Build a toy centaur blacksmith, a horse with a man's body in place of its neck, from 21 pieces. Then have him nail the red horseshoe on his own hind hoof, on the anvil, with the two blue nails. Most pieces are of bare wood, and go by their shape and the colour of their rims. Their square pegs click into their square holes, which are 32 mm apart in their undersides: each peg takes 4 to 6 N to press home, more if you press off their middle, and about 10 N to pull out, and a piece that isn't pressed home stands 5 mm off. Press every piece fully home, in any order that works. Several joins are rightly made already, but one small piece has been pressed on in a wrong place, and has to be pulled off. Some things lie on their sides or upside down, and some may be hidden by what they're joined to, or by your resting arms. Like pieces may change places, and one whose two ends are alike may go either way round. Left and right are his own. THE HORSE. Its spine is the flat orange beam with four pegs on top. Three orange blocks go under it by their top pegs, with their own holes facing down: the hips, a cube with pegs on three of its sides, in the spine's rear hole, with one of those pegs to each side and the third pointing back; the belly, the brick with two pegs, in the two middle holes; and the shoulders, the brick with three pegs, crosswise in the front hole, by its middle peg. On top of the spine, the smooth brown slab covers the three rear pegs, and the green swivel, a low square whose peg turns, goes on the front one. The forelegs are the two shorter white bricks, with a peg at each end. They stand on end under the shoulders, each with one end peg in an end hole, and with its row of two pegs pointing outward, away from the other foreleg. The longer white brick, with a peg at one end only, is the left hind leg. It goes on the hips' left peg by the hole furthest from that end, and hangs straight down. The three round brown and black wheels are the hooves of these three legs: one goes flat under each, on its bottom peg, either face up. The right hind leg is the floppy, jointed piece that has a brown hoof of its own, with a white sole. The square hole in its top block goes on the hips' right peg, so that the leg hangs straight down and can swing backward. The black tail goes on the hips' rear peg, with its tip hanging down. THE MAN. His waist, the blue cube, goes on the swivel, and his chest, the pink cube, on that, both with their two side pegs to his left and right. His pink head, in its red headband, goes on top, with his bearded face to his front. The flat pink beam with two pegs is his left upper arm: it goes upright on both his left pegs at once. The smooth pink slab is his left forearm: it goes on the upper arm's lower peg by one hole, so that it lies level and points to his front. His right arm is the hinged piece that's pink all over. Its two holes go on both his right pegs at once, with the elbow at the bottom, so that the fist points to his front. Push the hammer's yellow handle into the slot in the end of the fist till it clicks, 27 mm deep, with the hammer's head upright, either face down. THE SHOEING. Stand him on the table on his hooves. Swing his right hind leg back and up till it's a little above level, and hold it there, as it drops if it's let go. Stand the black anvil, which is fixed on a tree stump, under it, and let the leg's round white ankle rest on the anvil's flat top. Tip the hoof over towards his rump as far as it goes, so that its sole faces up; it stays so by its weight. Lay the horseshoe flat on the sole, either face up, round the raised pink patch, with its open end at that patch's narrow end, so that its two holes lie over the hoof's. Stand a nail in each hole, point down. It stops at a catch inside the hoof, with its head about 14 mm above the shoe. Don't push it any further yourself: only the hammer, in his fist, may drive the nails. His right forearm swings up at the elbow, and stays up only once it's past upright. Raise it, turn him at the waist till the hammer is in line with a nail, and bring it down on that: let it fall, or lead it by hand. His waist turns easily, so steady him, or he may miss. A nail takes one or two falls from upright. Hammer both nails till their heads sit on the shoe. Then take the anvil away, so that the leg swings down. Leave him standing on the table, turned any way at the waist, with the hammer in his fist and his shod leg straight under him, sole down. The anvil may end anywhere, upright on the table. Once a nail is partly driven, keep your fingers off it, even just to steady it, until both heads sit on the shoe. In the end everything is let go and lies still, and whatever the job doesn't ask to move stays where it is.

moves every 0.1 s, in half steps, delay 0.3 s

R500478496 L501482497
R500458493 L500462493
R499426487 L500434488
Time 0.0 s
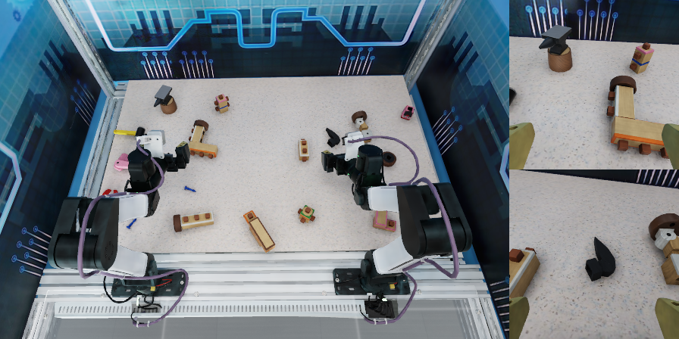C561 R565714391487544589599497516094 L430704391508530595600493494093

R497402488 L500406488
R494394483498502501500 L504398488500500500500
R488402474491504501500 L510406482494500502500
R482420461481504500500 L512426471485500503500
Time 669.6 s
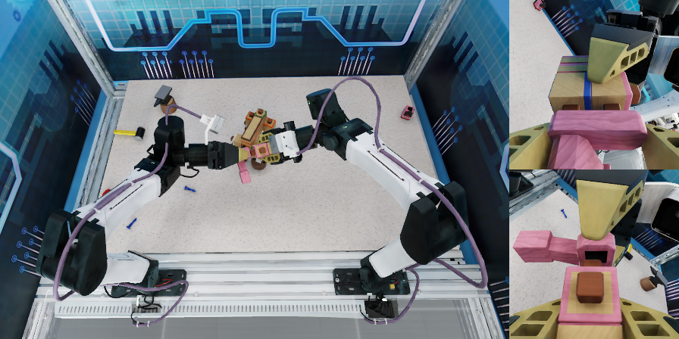C561 R496670361408538499476445580031 L493670357598518512522419445061

L497508499
L497508499
L497508499
L497506499
L497508499
L499508498
L499508498497498502490
L497508499496496505490
L498508501496496505490
L499508498496496505490
L499504498
L500504496
L500502496
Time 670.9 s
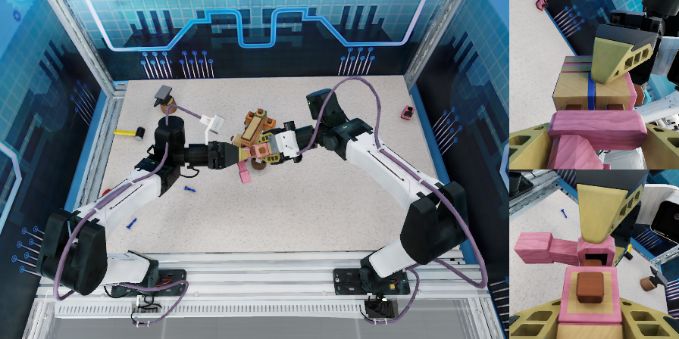C561 R496670361408538499476445580031 L493671358597519513523419446061

L500500496
L500502496
L500500496
L500500496
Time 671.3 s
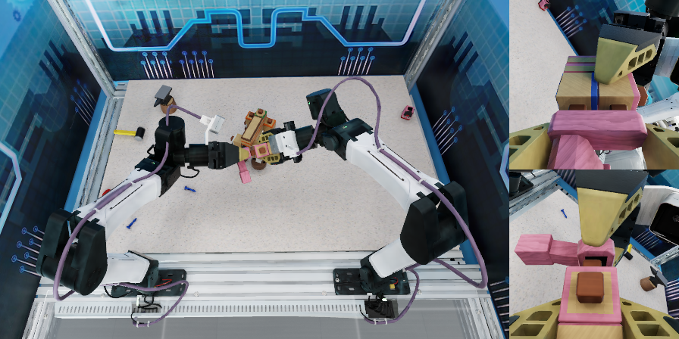C561 R496670361408538499476445580031 L493671358597519514524419447061

L500500496
L500500496
L500500496
L500498496
L498496497
L499494498
L499492498
L499490498
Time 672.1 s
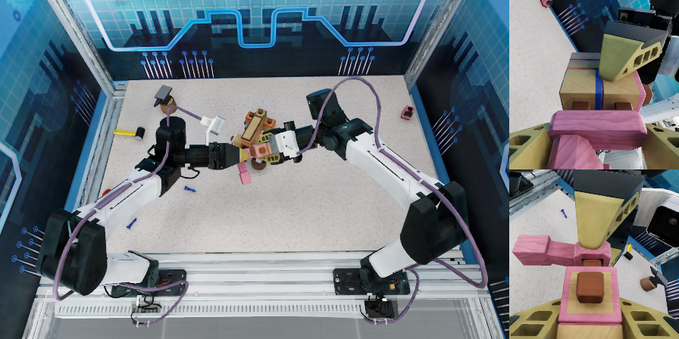C561 R496670361408538499476445580031 L493672358597521514525418449061

L499490498
L499490498
L499490498
L499490498
L499490498
L500492500
L500494500
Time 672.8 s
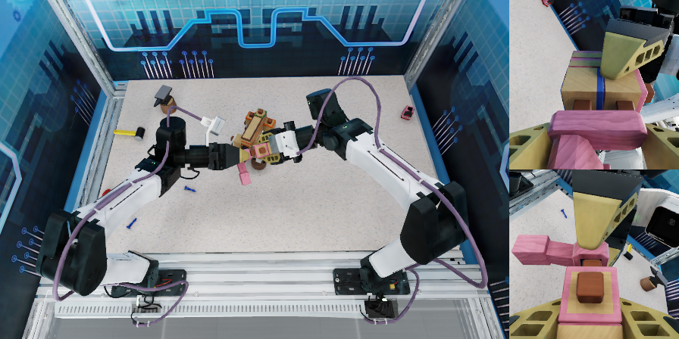C561 R496670361408538499476445580031 L493672357597521514525418449061

L500494500
L500494500
L500494500
L500492500
L499492498
L499492498
L499492498
L499494498
L500494500
L500494500
L500494500
L499494498
L499494498
L499494498
L500496500
L500496500
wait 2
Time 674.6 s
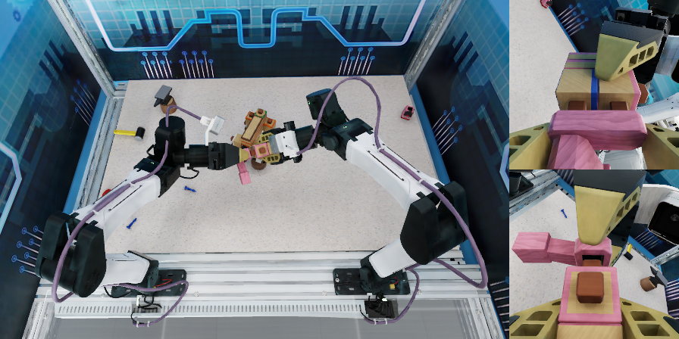C561 R496670361408538499476445580031 L493671357597521514525418448061

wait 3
L506498501
L511498502
L515498505
L517500508
L515502509
L513502509
L512502507
L512502507
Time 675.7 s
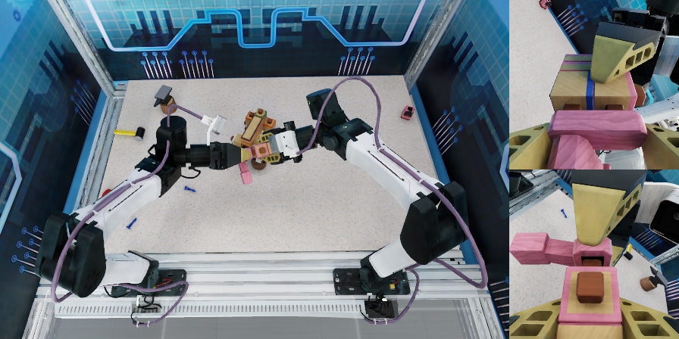C561 R496670361408538499476445580031 L494671357597521514525419447061

L512500507
L512500507
L512500507
L512500507
L510500505
L508500505
L504498502
